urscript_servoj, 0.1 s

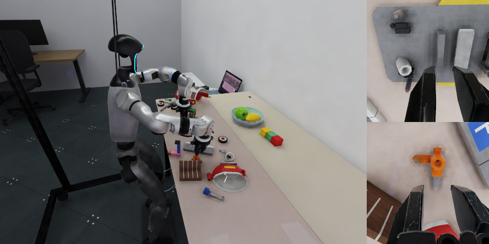R joints -65 -70 59 40 5 -41 84, 278 -266 53, -7 12 -99, 87 49 0, 25. L joints -106 23 -95 35 45 -78 -29, 277 17 55, 1 1 -100, 70 72 1, 18. Camera 69 -845 587, 20 83 -53, 97 -23 0
servoj([-1.1371, -1.2290, 1.0351, 0.7068, 0.0851, -0.7224, 1.4606]) # right
rq_move(176) # right
servoj([-1.8524, 0.4092, -1.6652, 0.6035, 0.7780, -1.3587, -0.5026]) # left
rq_move(200) # left

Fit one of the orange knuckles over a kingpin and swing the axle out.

servoj([-1.1230, -1.2203, 1.0425, 0.7106, 0.0697, -0.7233, 1.4250]) # right
rq_move(175) # right
rq_move(198) # left
